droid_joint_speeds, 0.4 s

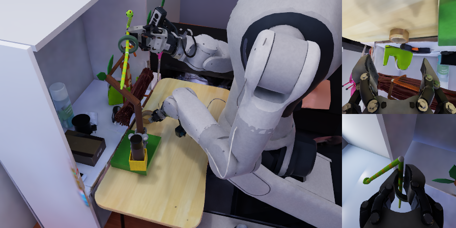R joints -84 -76 42 -121 -4 10 -24, 424 47 506, 84 38 38, 40 3 -92, 9. L joints 83 -85 -40 -84 -111 -16 39, 383 -60 81, 51 -41 -75, 49 86 -15, 88. Camera 53 802 957, 22 -69 -69, -95 -30 0

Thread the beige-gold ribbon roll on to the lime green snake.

[0.00, 0.00, 0.00, 0.00, 0.00, 0.00, 0.00, 1.00, -0.17, -0.28, 0.03, 0.39, 0.11, -0.18, 0.03, 0.30]
